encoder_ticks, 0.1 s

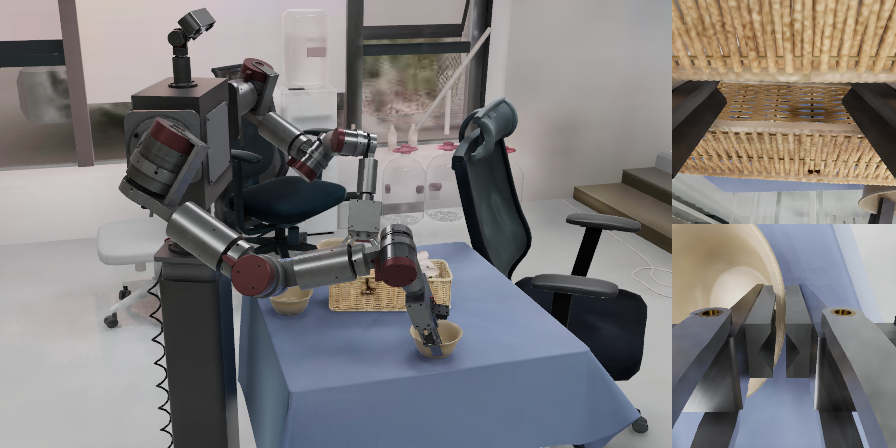R joints 149 -59 -96 -44 50 89 5, 584 -317 41, 27 40 -88, 0 -91 -41, 5. L joints 21 105 -41 -50 -56 80 -163, 393 -37 74, -3 -44 -90, 99 9 -7, 65. Camera 517 -1773 857, -10 93 -34, 99 11 0
3746,1379,950,1549,2617,3057,2105,5,2291,3247,1582,1475,1414,2962,198,65

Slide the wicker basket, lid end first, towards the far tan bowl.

3745,1379,952,1545,2615,3061,2107,34,2287,3242,1579,1470,1408,2970,204,67
